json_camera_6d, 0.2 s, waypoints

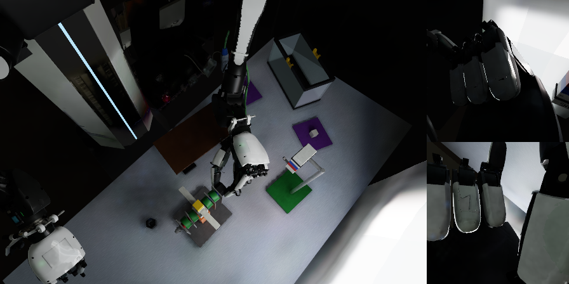R -364 289 669, 8 30 95, -62 -73 28, 46, tips 39 103 69, 40 33 75, 23 74 8, 39 72 -5, 53 72 -17. L 20 115 686, -70 69 -20, 66 51 -56, 27, tips 30 -99 71, 31 -46 74, 19 -74 9, 32 -73 -5, 47 -73 -20. Camera 857, 0 -36 -93
{"right": {"position": [-0.364, 0.289, 0.669], "rotation": [-0.781, 0.611, -0.128, -0.620, -0.734, 0.277], "gripper": 0.046, "thumb": [0.039, 0.103, 0.069], "index": [0.040, 0.033, 0.075], "middle": [0.023, 0.074, 0.008], "ring": [0.039, 0.072, -0.005], "little": [0.053, 0.072, -0.017]}, "left": {"position": [0.020, 0.115, 0.686], "rotation": [0.282, 0.520, 0.806, 0.657, 0.507, -0.557], "gripper": 0.027, "thumb": [0.030, -0.099, 0.071], "index": [0.031, -0.046, 0.074], "middle": [0.019, -0.074, 0.009], "ring": [0.032, -0.073, -0.005], "little": [0.047, -0.073, -0.020]}}

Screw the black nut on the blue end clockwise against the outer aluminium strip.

{"right": {"position": [-0.363, 0.289, 0.669], "rotation": [-0.781, 0.612, -0.126, -0.620, -0.734, 0.276], "gripper": 0.050, "thumb": [0.039, 0.103, 0.069], "index": [0.040, 0.033, 0.075], "middle": [0.023, 0.074, 0.008], "ring": [0.039, 0.072, -0.005], "little": [0.053, 0.072, -0.017]}, "left": {"position": [0.017, 0.117, 0.687], "rotation": [0.426, 0.631, 0.648, 0.585, 0.355, -0.729], "gripper": 0.013, "thumb": [0.030, -0.099, 0.071], "index": [0.031, -0.045, 0.074], "middle": [0.019, -0.074, 0.009], "ring": [0.032, -0.073, -0.005], "little": [0.047, -0.073, -0.020]}}
